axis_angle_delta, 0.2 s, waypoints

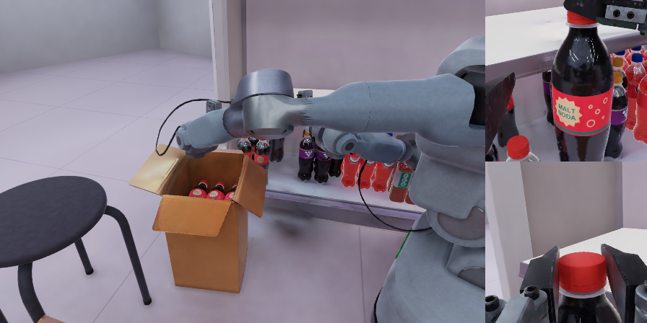R 556 -46 418, 94 -32 10, -32 -95 -1, 28. L 565 36 387, -8 -100 -5, -100 8 0, 86. Camera 7 821 769, 55 -66 -51, -77 -64 0

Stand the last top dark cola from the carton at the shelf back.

right position: -0.4 -0.9 -5.9; rotation: -0.28 0.37 -0.89 2.3; gripper: 0.1
left position: 0.3 2.5 1.4; rotation: 0.99 -0.17 0.01 5.3; gripper: 8.7
